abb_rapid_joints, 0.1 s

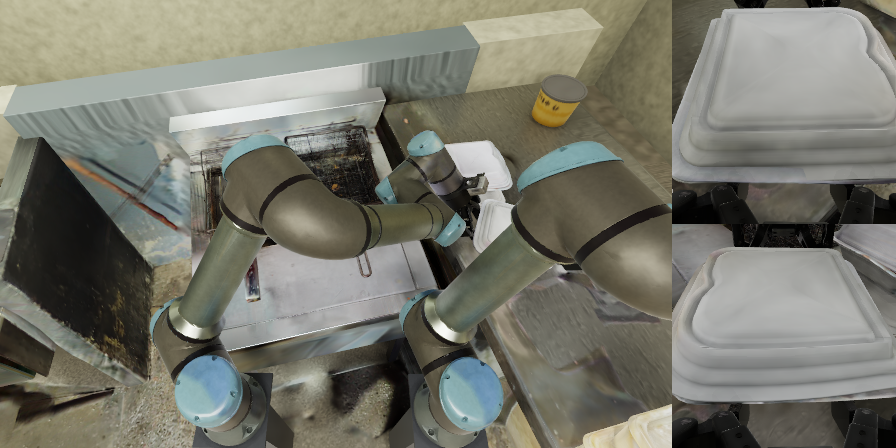R joints 19 -71 104 -87 -63 33, 374 -545 111, 27 65 -71, 92 -39 0, 69. L joints 37 -51 87 -149 -123 -127, 442 -375 105, -25 -59 -77, -92 39 1, 69. Camera -150 -7 982, 57 2 -82, 1 -100 -1
T_ROB_R: MoveAbsJ [18.9,-70.9,103.9,-86.5,-62.8,33.0], vmax, fine, tool0;
T_ROB_R: g_MoveTo 68.6;
T_ROB_L: MoveAbsJ [36.7,-51.2,87.0,-149.4,-123.5,-127.1], vmax, fine, tool0;
T_ROB_L: g_MoveTo 68.6;

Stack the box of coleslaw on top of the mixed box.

T_ROB_R: MoveAbsJ [19.4,-74.2,99.8,-79.4,-62.6,33.4], vmax, fine, tool0;
T_ROB_R: g_MoveTo 68.7;
T_ROB_L: MoveAbsJ [37.0,-55.1,84.6,-143.2,-123.5,-127.0], vmax, fine, tool0;
